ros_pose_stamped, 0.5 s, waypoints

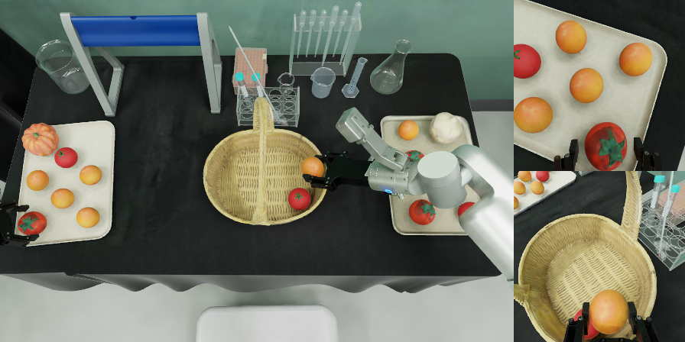R 437 -104 127, 31 72 -62, 86 -49 -14, 47. L 328 537 41, 26 -44 -86, -86 -51 0, 70. Camera 153 -1 857, 35 3 -93, 3 -100 -2
right_pose: {position: {x: 0.4368, y: -0.1037, z: 0.1273}, orientation: {x: -0.794, y: -0.426, z: -0.341, w: 0.268}}
right_gripper: {position: 0.0466}
left_pose: {position: {x: 0.3276, y: 0.5366, z: 0.0405}, orientation: {x: 0.839, y: -0.476, z: 0.229, w: 0.131}}
left_gripper: {position: 0.0695}

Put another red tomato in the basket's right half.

right_pose: {position: {x: 0.4124, y: 0.0127, z: 0.0777}, orientation: {x: -0.766, y: -0.439, z: -0.236, w: 0.406}}
right_gripper: {position: 0.0036}
left_pose: {position: {x: 0.3284, y: 0.5353, z: 0.0349}, orientation: {x: 0.839, y: -0.476, z: 0.229, w: 0.132}}
left_gripper: {position: 0.0091}
